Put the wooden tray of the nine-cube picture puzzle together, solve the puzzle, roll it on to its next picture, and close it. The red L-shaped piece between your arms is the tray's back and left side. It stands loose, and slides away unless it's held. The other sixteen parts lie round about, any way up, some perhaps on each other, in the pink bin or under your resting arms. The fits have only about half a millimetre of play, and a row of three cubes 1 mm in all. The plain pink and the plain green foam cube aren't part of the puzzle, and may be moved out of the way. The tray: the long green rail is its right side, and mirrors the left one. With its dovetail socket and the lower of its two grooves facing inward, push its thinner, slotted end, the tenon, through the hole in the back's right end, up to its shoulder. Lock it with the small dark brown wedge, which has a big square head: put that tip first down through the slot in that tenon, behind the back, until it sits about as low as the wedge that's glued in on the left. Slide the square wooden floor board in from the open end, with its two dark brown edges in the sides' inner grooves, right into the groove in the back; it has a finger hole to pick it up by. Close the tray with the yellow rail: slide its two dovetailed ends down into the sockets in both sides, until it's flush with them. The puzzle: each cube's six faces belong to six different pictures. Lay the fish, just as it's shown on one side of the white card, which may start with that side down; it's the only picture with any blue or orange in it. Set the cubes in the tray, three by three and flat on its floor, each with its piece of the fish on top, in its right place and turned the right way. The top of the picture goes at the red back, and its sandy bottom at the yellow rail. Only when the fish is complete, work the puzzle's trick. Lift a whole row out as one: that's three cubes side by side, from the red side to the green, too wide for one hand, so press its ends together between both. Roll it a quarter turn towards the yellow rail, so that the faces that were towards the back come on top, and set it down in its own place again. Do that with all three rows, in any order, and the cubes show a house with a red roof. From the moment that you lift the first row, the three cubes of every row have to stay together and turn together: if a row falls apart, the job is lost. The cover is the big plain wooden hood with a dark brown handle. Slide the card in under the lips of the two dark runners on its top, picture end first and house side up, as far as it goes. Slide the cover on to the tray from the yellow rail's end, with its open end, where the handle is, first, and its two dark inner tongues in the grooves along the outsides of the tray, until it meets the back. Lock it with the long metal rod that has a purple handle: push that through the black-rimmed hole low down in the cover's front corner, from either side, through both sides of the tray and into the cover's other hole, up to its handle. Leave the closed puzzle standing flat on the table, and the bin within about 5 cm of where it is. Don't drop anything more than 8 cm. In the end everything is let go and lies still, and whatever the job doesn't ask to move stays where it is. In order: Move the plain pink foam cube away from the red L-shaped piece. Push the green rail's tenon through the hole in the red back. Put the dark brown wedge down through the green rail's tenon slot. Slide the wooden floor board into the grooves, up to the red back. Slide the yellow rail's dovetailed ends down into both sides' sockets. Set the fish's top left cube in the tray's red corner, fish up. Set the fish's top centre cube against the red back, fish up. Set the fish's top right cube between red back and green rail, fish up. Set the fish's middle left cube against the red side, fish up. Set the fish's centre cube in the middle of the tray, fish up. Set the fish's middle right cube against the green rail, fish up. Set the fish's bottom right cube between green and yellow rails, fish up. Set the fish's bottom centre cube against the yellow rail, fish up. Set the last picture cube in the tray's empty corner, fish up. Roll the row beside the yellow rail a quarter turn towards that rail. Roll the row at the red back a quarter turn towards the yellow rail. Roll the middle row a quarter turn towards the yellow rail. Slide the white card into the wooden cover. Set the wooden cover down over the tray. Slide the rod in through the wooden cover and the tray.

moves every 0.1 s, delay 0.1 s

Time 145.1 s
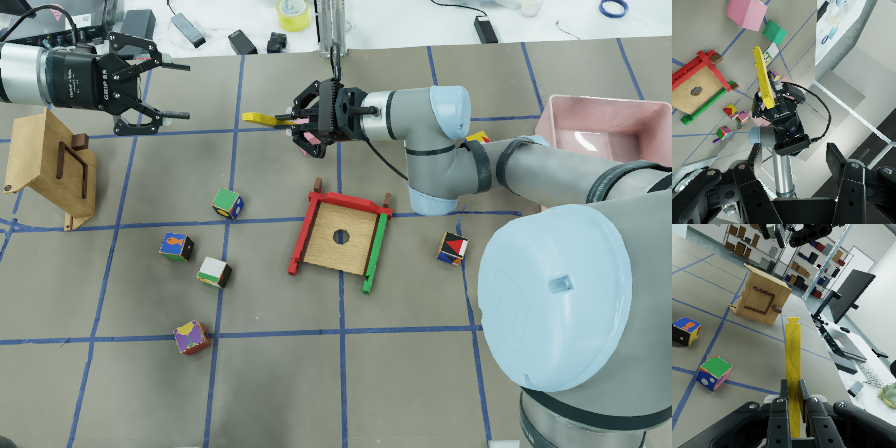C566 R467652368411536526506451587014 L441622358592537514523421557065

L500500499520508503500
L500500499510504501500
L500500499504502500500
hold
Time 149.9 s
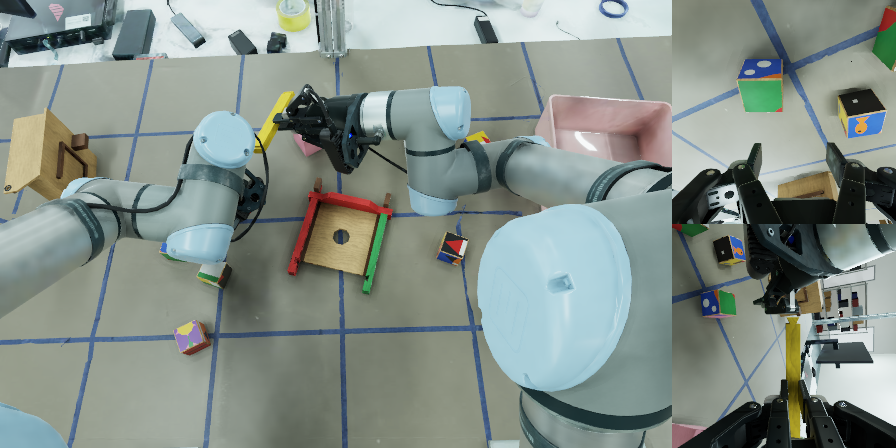C566 R467652368411536526464407504014 L423681345454586520460500408065

R500501500543482487490
R500501500526489492490
R500501500513495496490
R500500500506498498490
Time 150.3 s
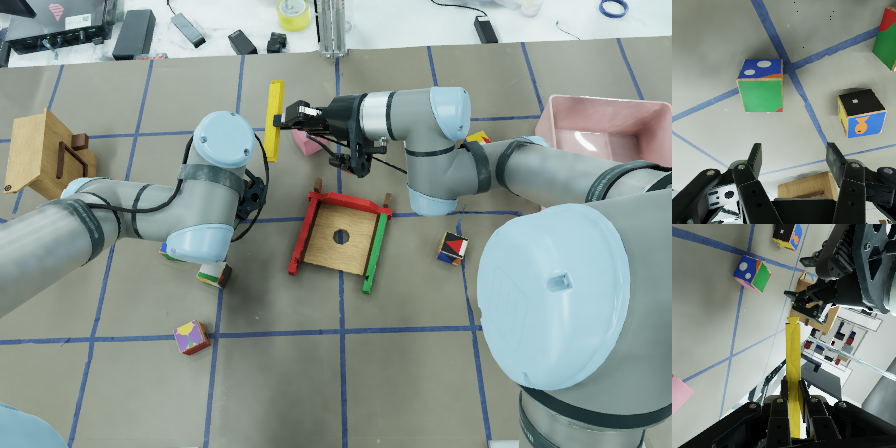C566 R467653368411536526456417466014 L423681345454586520460500408065

hold
hold
hold
R500501499501499497490
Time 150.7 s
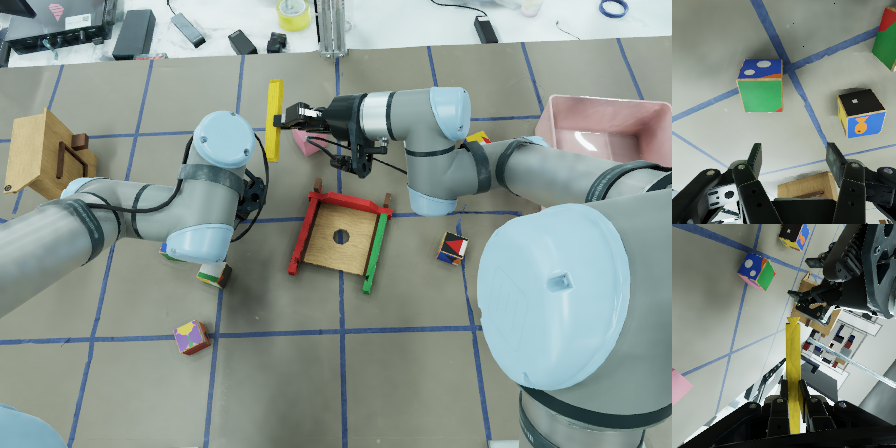C566 R467653368411536527456417465014 L423681345454586520460500408065

R500501499503498493490
R501501497504496489490
R502502493505494485490
R503503488506492481490
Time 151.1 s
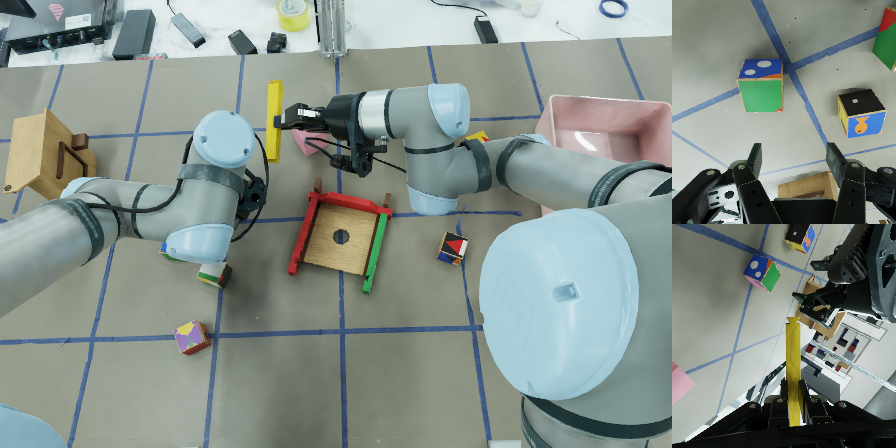C566 R467653368413541526452421462014 L423680345454586520460500408065

R505504481506489477490
R508505473507486474490
R512506465506483473490
R516506457506480472490
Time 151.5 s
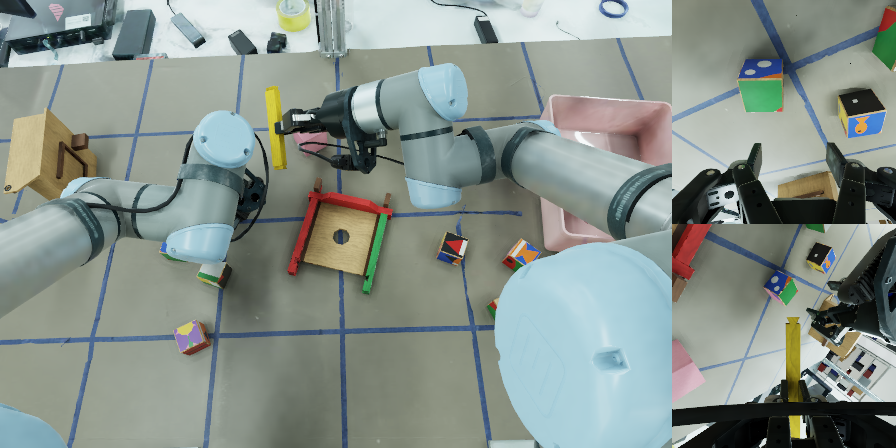C566 R469654363420556521441434453014 L423680345454586520460500408065

R519505450505478473490
R521504446504476475490
R522503444503476477490
R521501447502477480490
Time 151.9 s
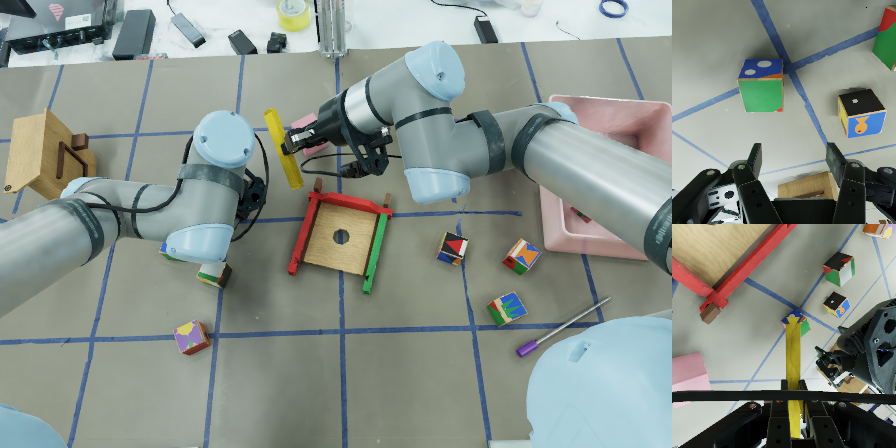C566 R473656352432572510438450440014 L423680345454586520460500408065

R519500453501480484490
R515499464500485489490
R510499476500490493490
R506499485500494496490
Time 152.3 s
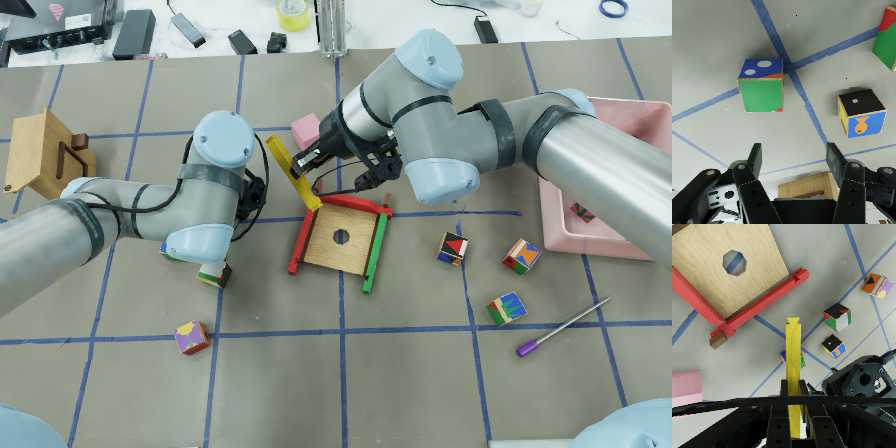C566 R478656341441581500443458430014 L423680345454586520460500408065

R503499492500497498490
R501499496
R501500498
hold
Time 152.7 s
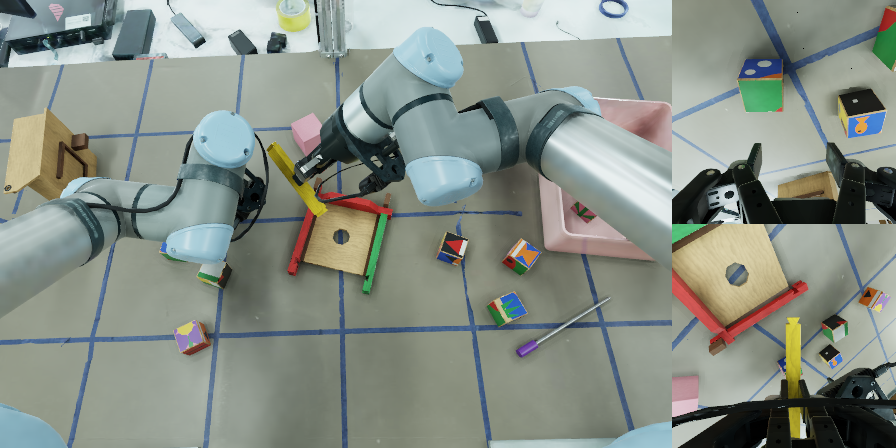C566 R478656340442581499444459428014 L423680345454586520460500408065

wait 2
R500504496500499498490
R501517487502495492490
R503536473504490485490
R507555459506483476490
R513569446508477469490
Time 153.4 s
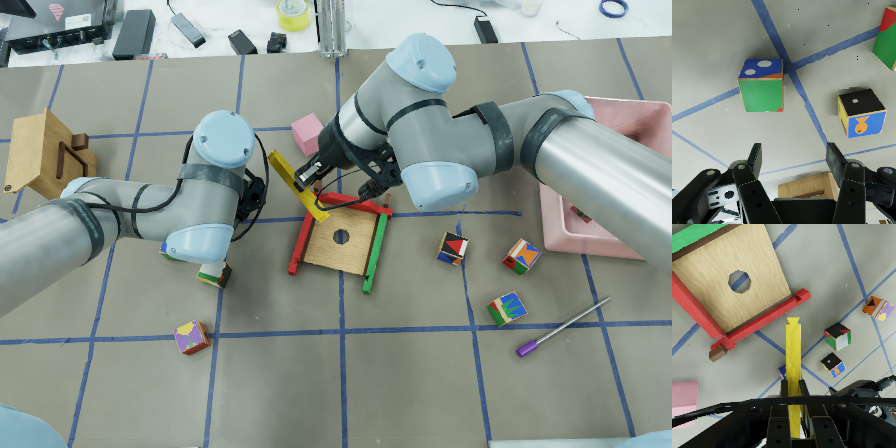C566 R479661336449586498444465425014 L423680345454586520460500408065

R520575439509472463490
R527574437510469461490
R530565441510469462490
R530552450508471466490
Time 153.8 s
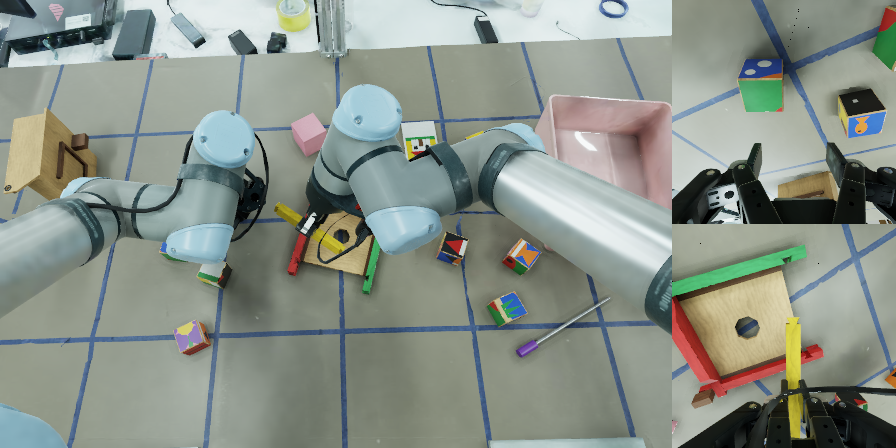C566 R483679321478597496456487411014 L423680345454586520460500408065

R525537462507477474490
R517523476504484482490
R510514486502491489490
R505507493501495494490
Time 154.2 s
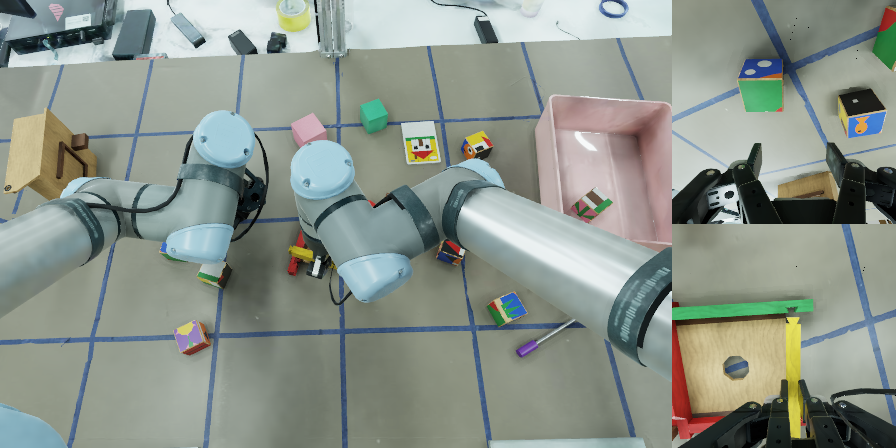C566 R489687313499600500472500404014 L423680345454586520460500408065

R503504496500498497490
R501503498
R501502499
R500502499
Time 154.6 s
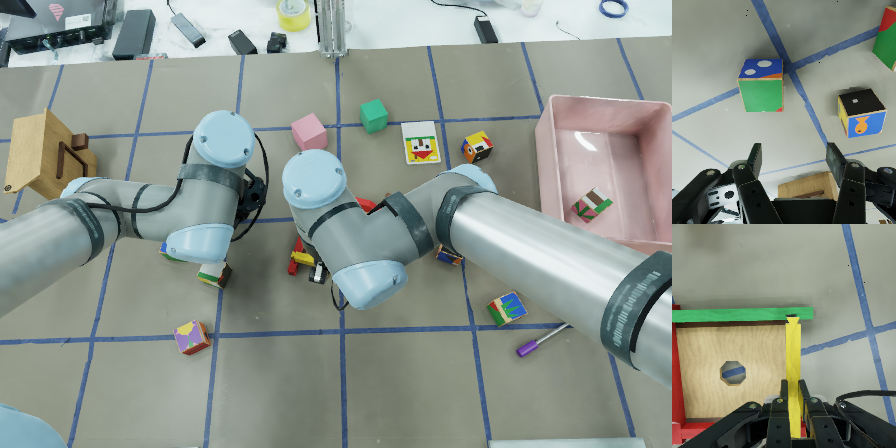C566 R490688312501600500473500404014 L423680345454586520460500408065

R500502499
R500502499
R500502499
hold
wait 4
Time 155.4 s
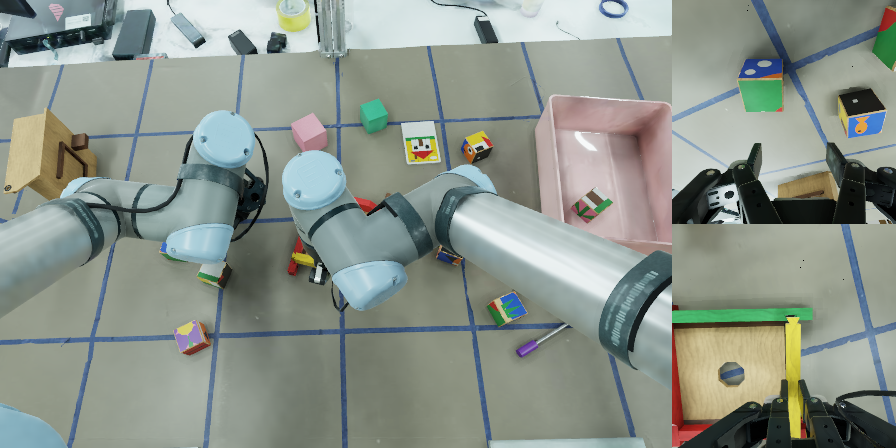C566 R490688312501600500473500404014 L423680345454586520460500408065

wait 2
R500501500501500501490
R501504500501499503490
R501506500502498503490
R501504500501498503490
R501502500
hold
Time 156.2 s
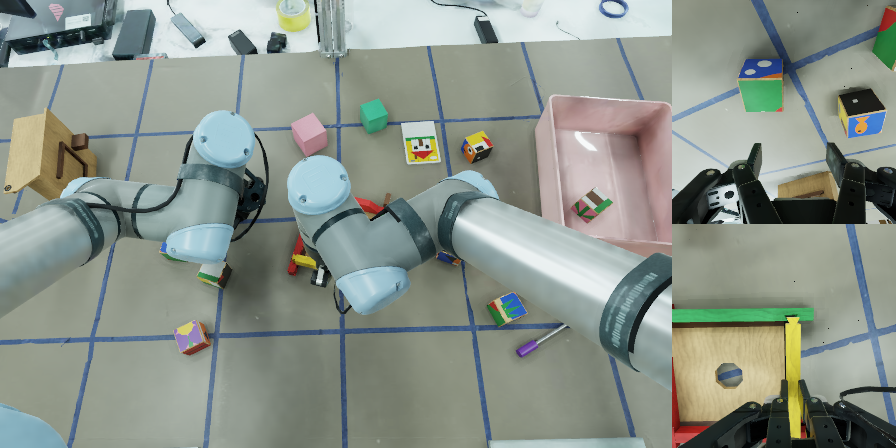C566 R490690311499600500475500403014 L423680345454586520460500408065

hold
hold
hold
hold
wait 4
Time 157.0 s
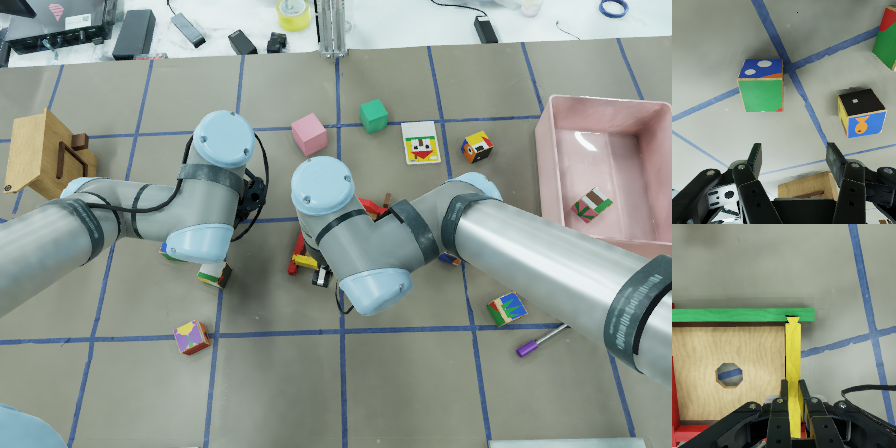C566 R490689312498600501475500403014 L423680345454586520460500408065

hold
R500501500
R500502500
R500503500
R500504500
R500505500
R501506500
R501505500
R502504500
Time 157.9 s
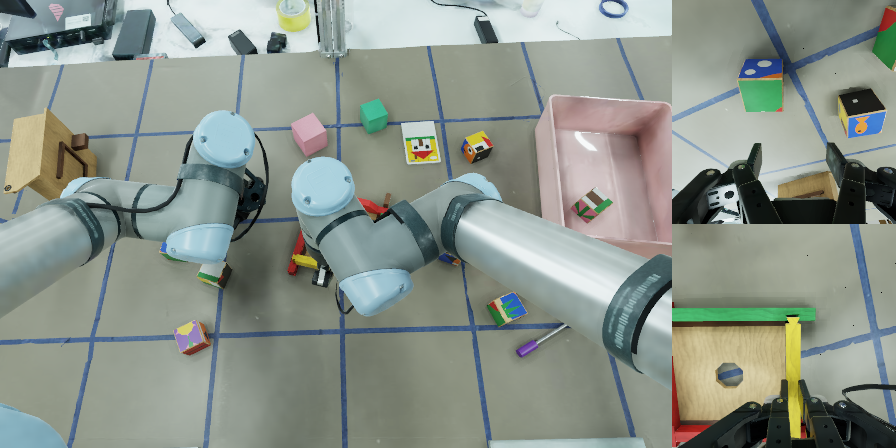C566 R490690312498600501475501403014 L423680345454586520460500408065

R502504499
R502503499
R502503499
R501503499500500499490
R501504499500500498490
R501504499
R500505499499500497490
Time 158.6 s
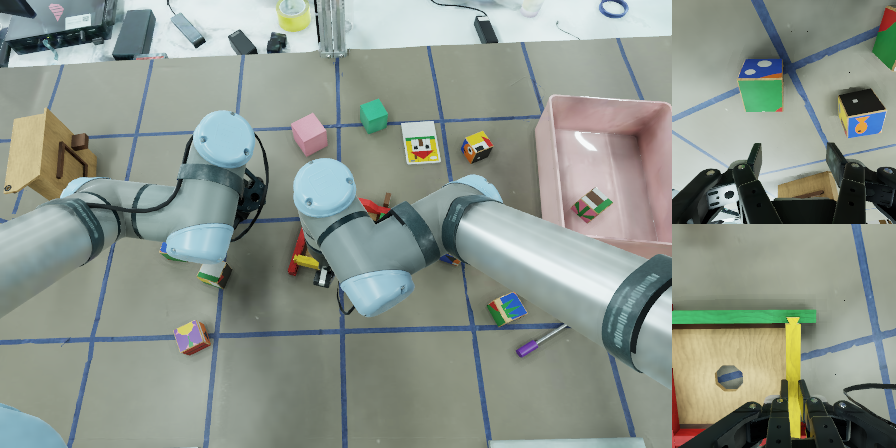C566 R491691312499600501475501403014 L423680345454586520460500408065

R499505499
R499505500
R499505500
R499506500
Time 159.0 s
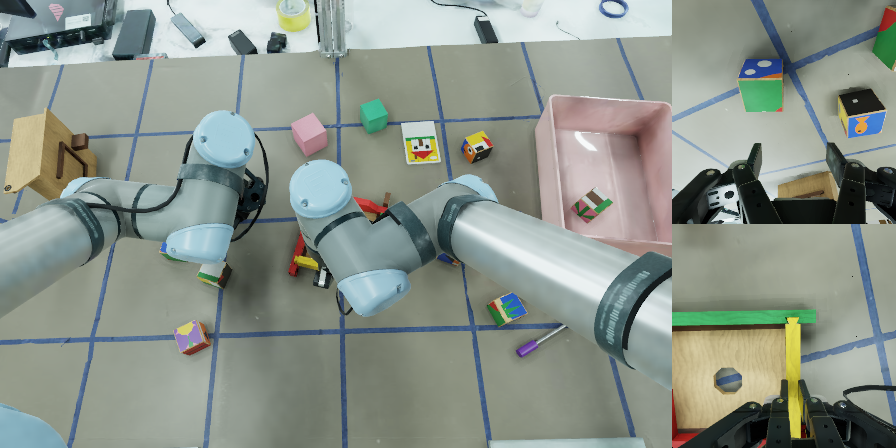C566 R491692312501600500475501403014 L423680345454586520460500408065

R499507500
R499506500500500499490
R499506500
R499506500
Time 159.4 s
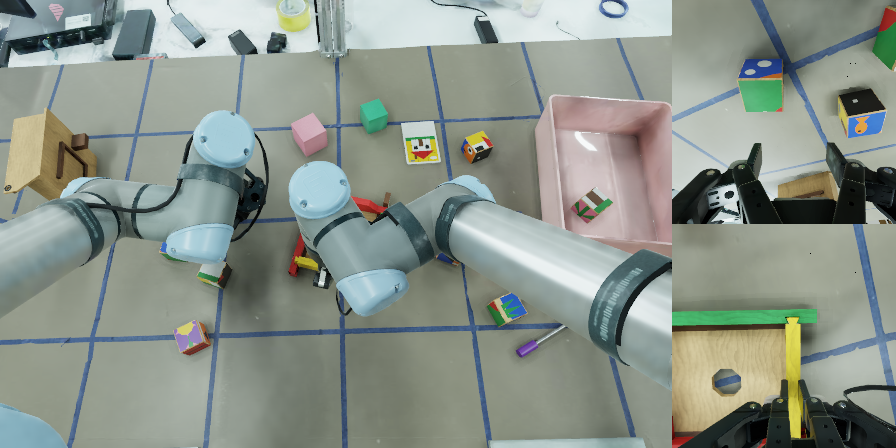C566 R491693312501600500475501403014 L423680345454586520460500408065

R499506500
R499506500
R499505500
R499505499
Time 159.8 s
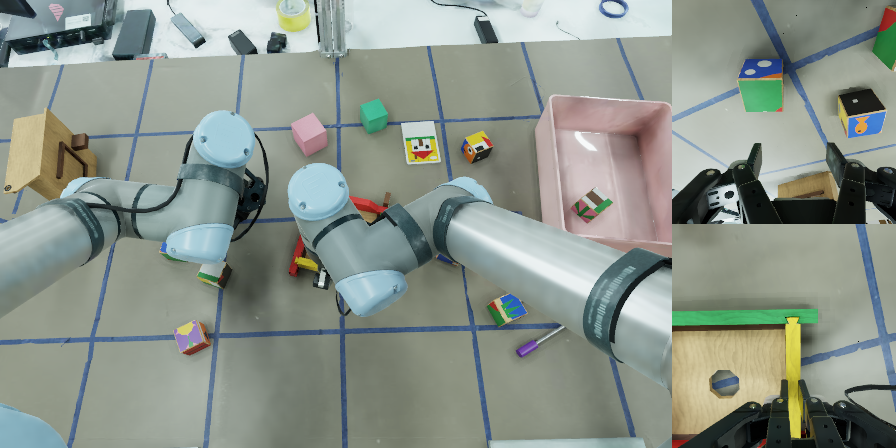C566 R491695312501600500475501403013 L423680345454586520460500408065

R499505499
R499505499
R499505499
R499505499
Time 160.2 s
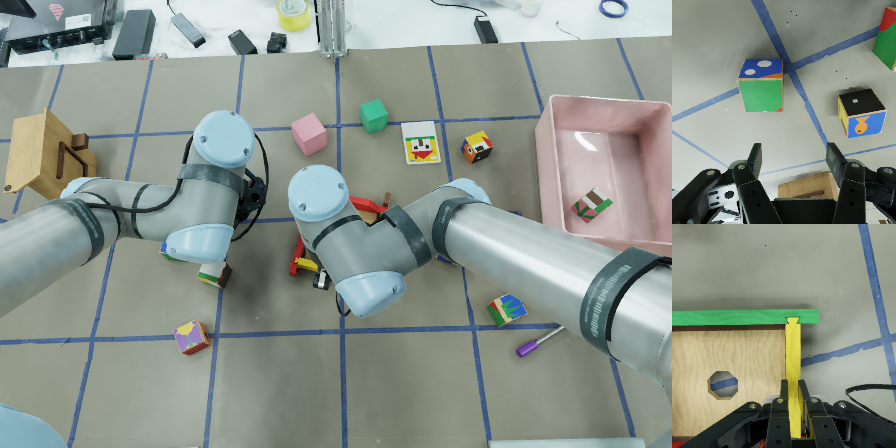C566 R491695312501600500475501403013 L423680345454586520460500408065

R499505499
R499505499
R500505499
R500505499
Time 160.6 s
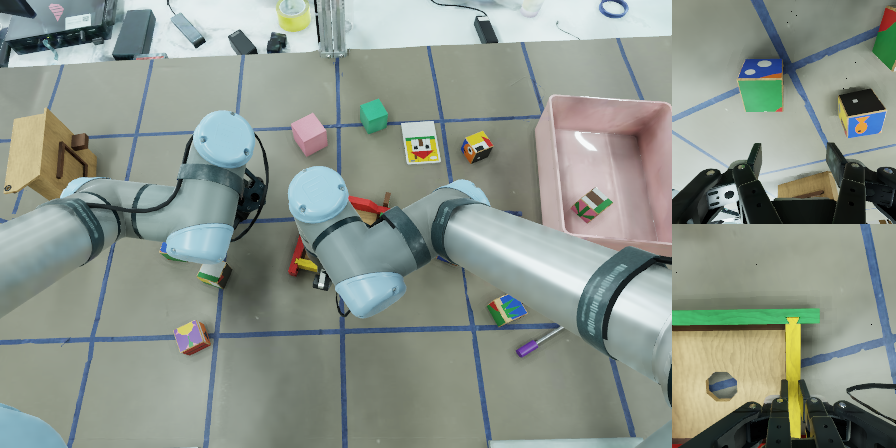C566 R490696312501600501475501403014 L423680345454586520460500408065

R500505499
R500500500
hold
R500499500
R500498499
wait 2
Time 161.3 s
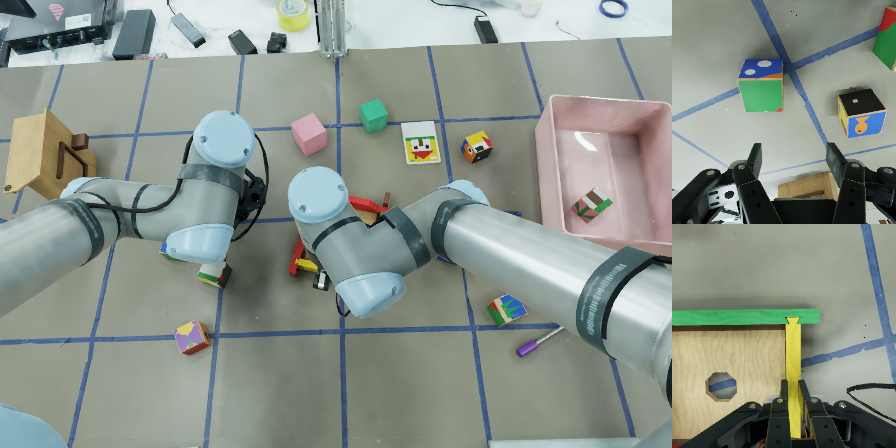C566 R490696312502600500475501403014 L423680345454586520460500408065

hold
hold
hold
hold
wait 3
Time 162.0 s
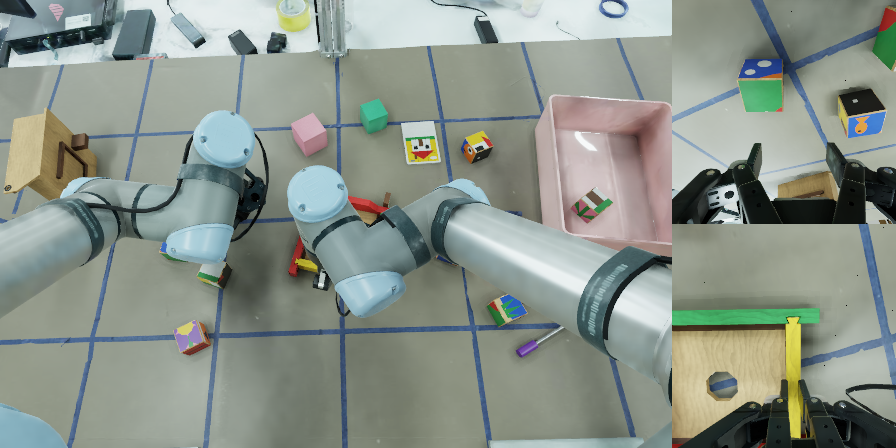C566 R490696312501600501475501403014 L423680345454586520460500408065

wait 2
R500501500
R500502500
R500502500
R500503500
R501504500
R501504499
R501505499
R501505499
R501505499
R501505499
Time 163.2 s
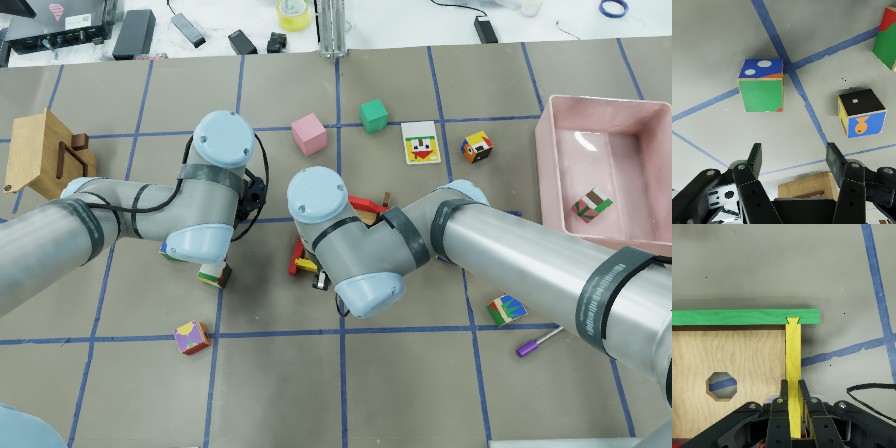C566 R490696312501600501475501403014 L423680345454586520460500408065

R501505499
R500500500
hold
R500499500
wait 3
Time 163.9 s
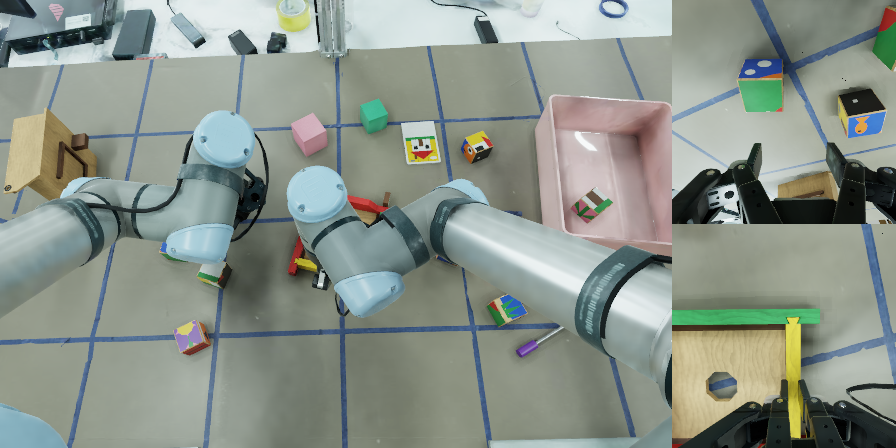C566 R490696312502600500475501403014 L423680345454586520460500408065

hold
hold
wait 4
R500501499501500500514
R500500499501500500514
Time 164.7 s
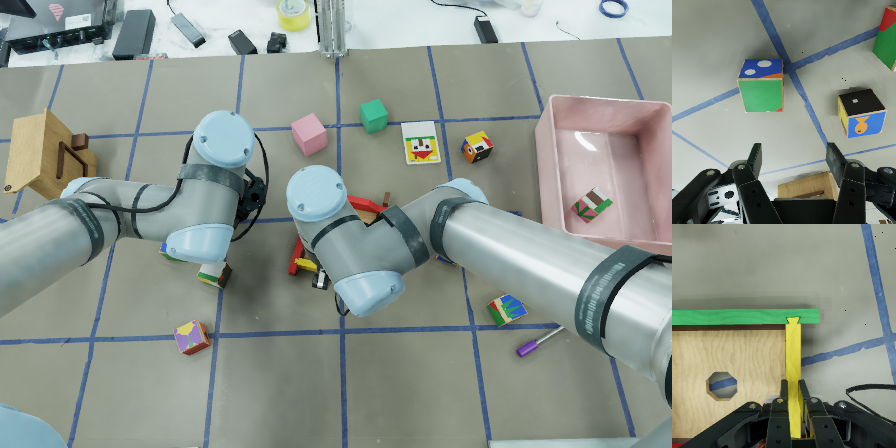C566 R490696312502600500475501403014 L423680345454586520460500408065

R500500499501500500514
R501500499500500500514
R501500500500500500509
hold
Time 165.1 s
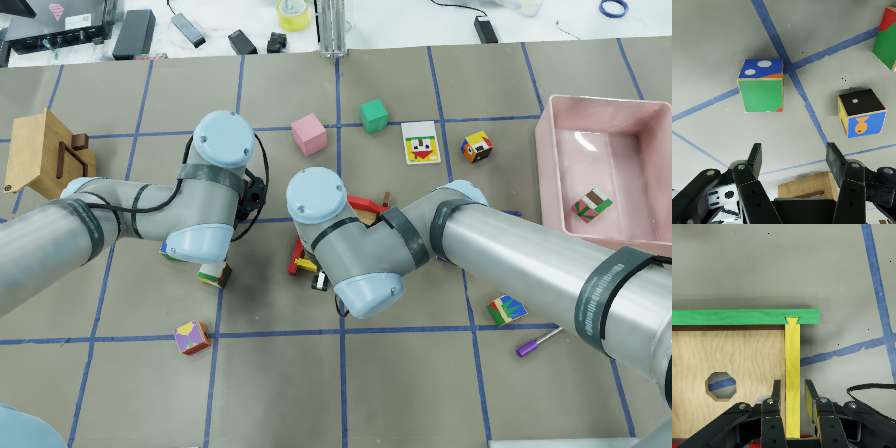C566 R490696312502600501475501403027 L423680345454586520460500408065

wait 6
R500490500
R500480499
R499470500
R499463500
R499468500500500500537
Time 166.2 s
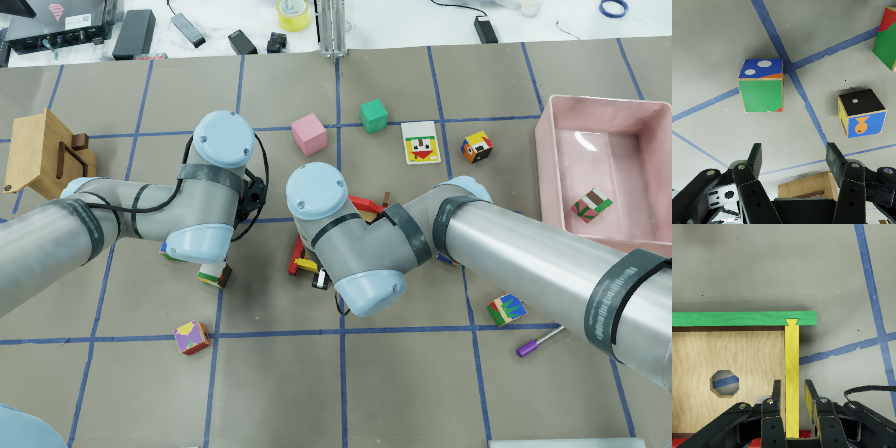C566 R490691312502600501475501403027 L423680345454586520460500408065

R499475500500500500537
R499483500500500500537
R498490500500500500537
R498494500500500500523
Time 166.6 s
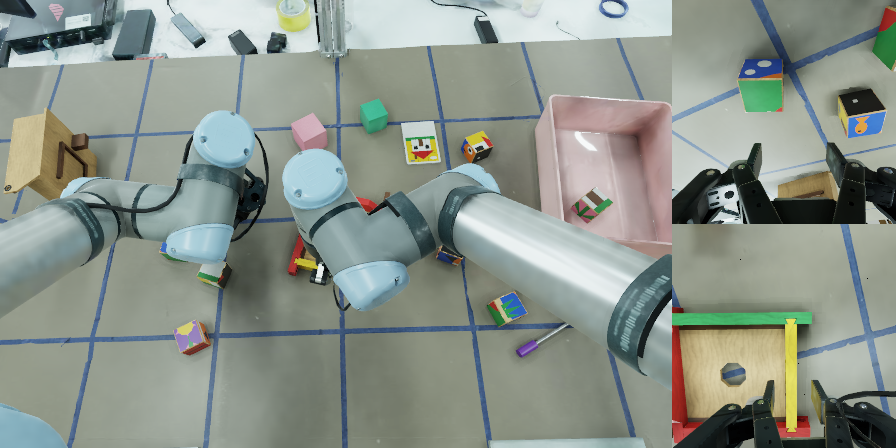C566 R491685312502600500475501403061 L423680345454586520460500408065

R498497500501500500508
R499498500
hold
hold
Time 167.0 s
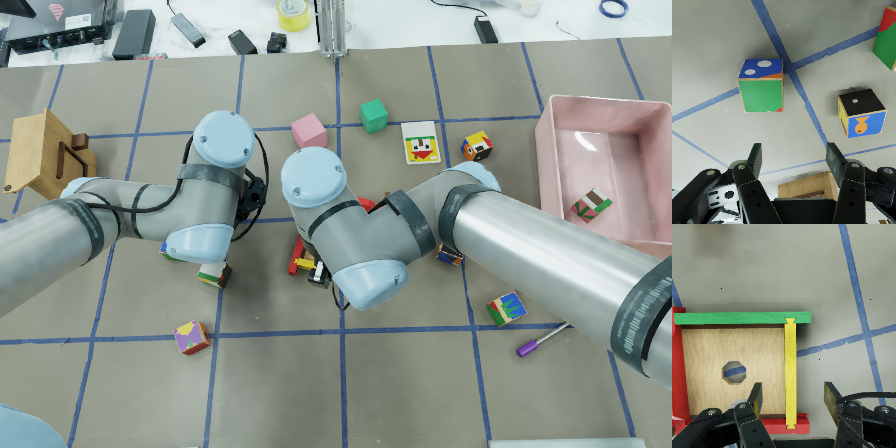C566 R490685312502600501475501403064 L423680345454586520460500408065

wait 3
R500500501500501500500
R504501502501504500500
R510503504503509500500
R517505506505516500500
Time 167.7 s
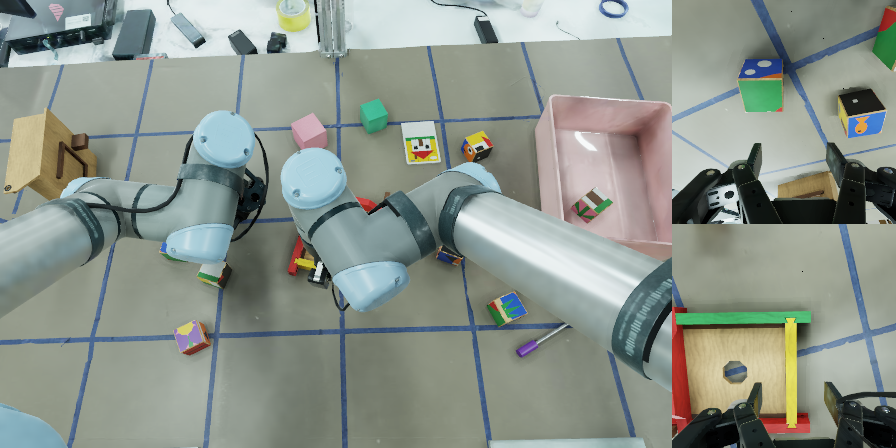C566 R491685312502600502473502404065 L423680345454586520460500408065

R525506509507523500500
R533507511509530501500
R540507511511535501500
R546507511513540502500
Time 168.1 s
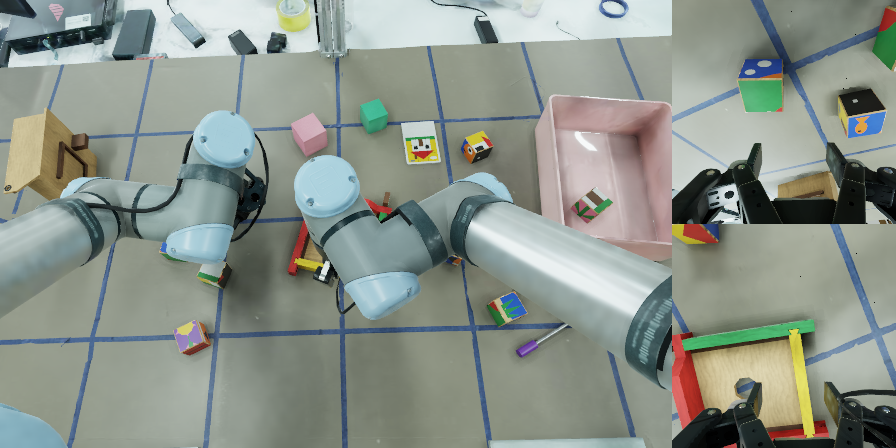C566 R498687314503600509451509413065 L423680345454586520460500408065

R551507510515545503500
R555506509516548504500
R559504507518551506500
R561503504519553507500
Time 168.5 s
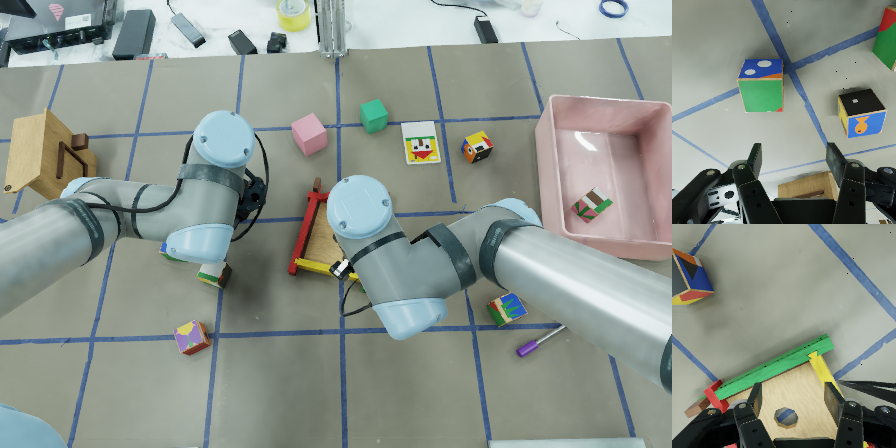C566 R509688316505598519425516436065 L423680345454586520460500408065

R563501501519553508500
R563499498519553509500
R562497495519551510500
R560496493519549511500
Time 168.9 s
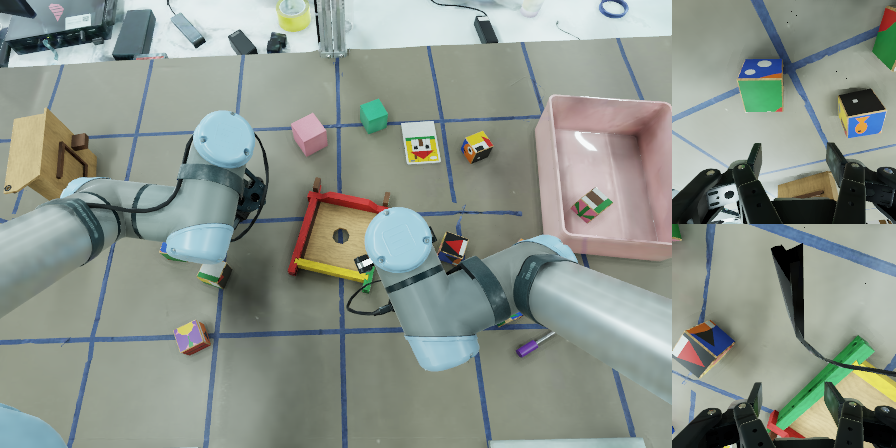C566 R526688316511594533403517483065 L423680345454586520460500408065

R556495491519546511500
R552494489518542511500
R546494488516538510500
R539494489514532509500
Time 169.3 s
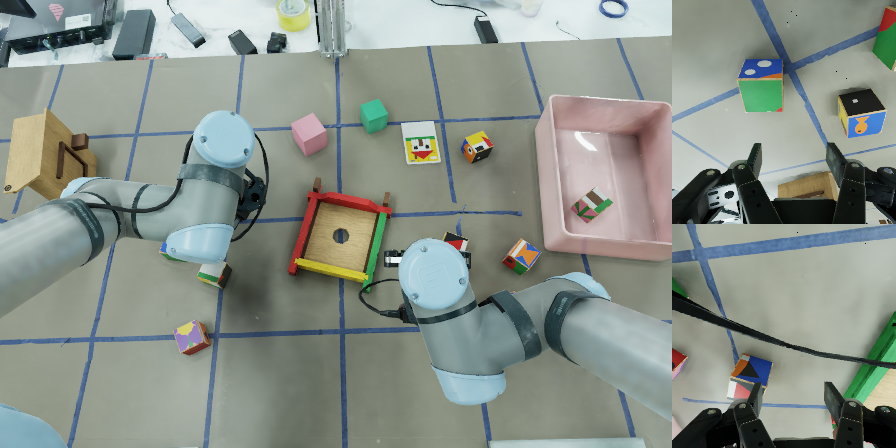C566 R537687314515590541402509517065 L423680345454586520460500408065

R532495490512526508500
R523496493509519506500
R515497495506512504500
R509498497503507502500
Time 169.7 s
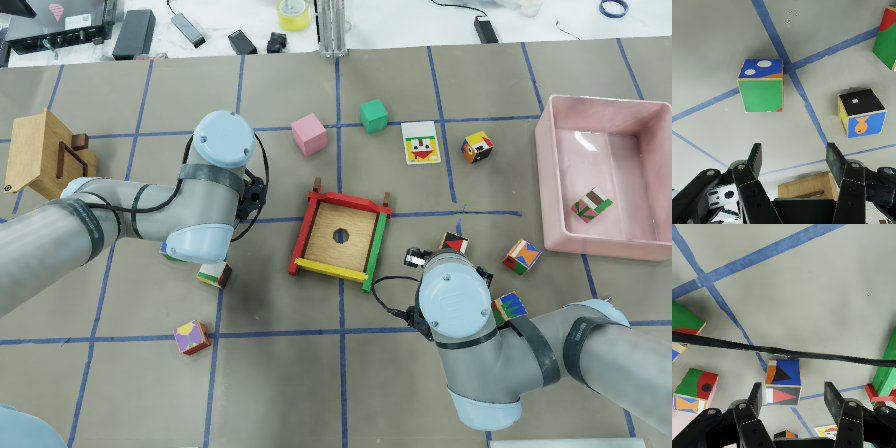C566 R544686312519587546407501537065 L423680345454586520460500408065

R505499499501503501500
R503500500
hold
hold
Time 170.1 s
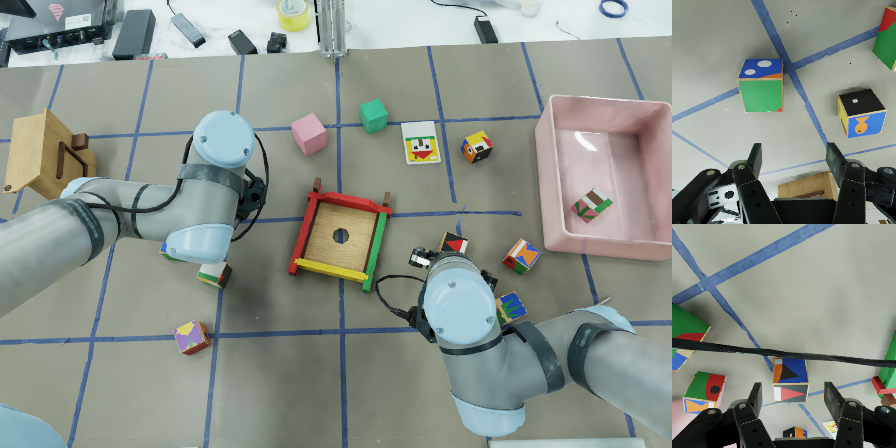C566 R545685311519587546408500539065 L423680345454586520460500408065

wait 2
L520507502
L559520503
L579527502
L570524501
L551517500
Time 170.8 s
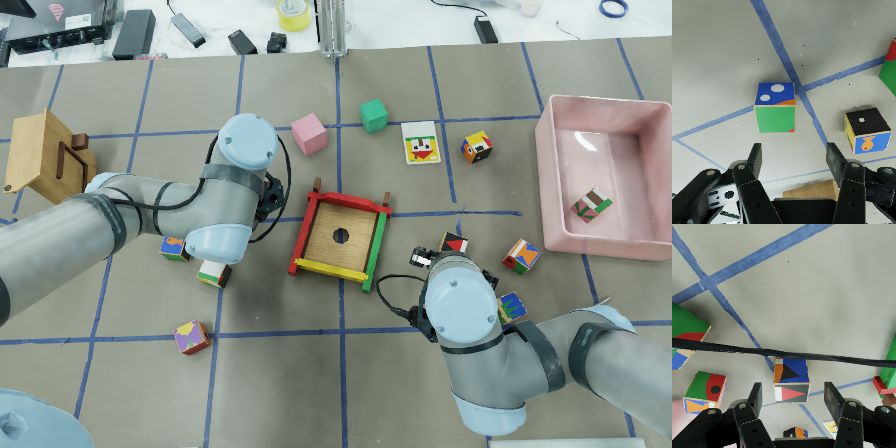C566 R545686311519587546408500539065 L436685346454586520460500408065

L529510499
L515505500
L507502500
L503501500
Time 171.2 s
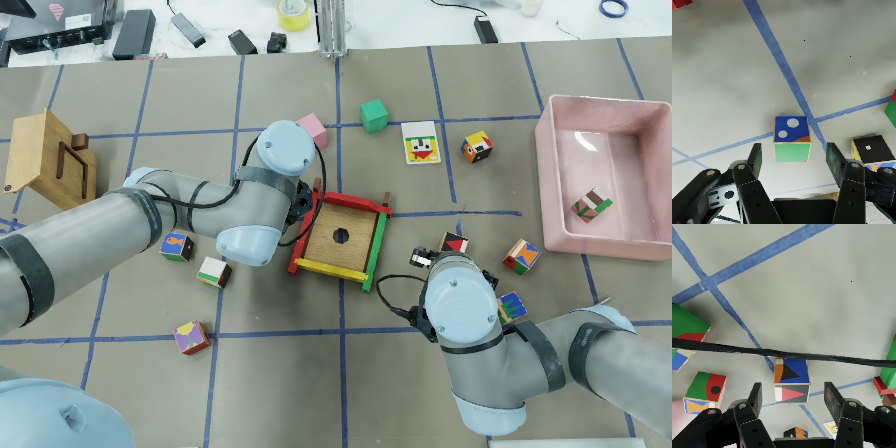C566 R545686311519587546408500539065 L443687345454586520460500408065

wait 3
L495511503
L484531507
L478541509
L479537507
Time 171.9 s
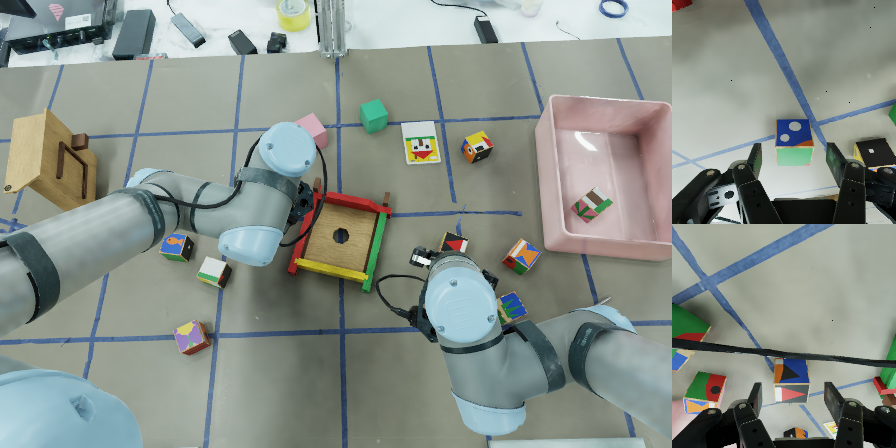C566 R545686311519587546408500539065 L441691347454586520460500408065

L485527504
L491515502
L495508500
L498503500
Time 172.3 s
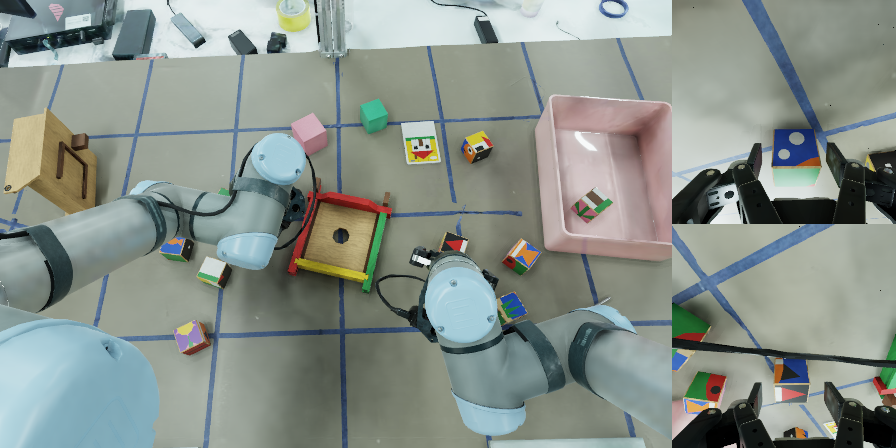C566 R545686311519587546408500539065 L437697348454586520460500408065

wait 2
L501498499
L501498499
L501498499
L501498499
L501498499
L501498499
L501498500
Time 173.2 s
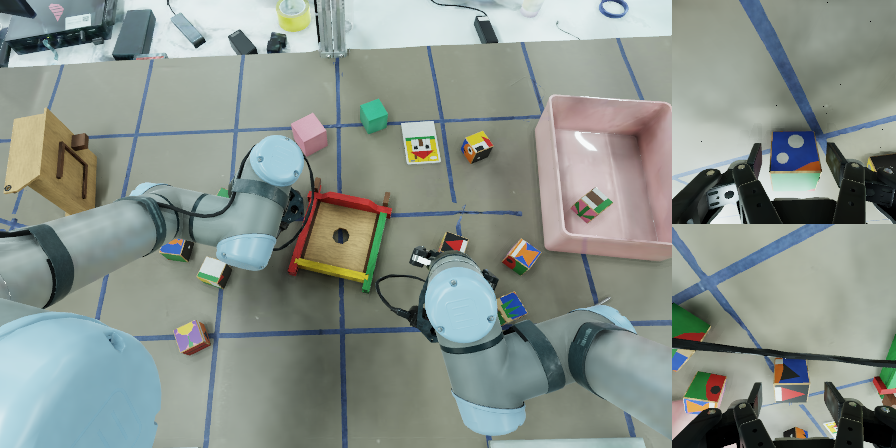C566 R545686311519587546408500539065 L437698348454586520460500408065

hold
hold
hold
hold
L500500501500500500460
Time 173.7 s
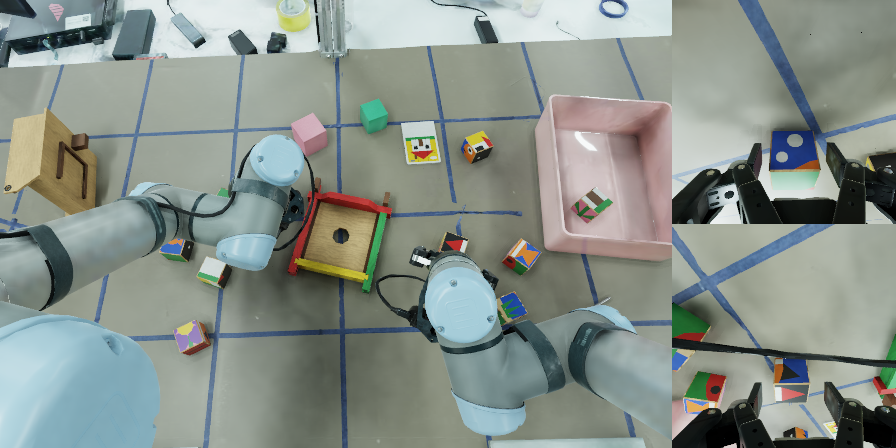C566 R545686311519587546408500539065 L437698347454586520460500408065

L500500501500500500460
L500500500500500500460
L500500500
L500500500500500500460
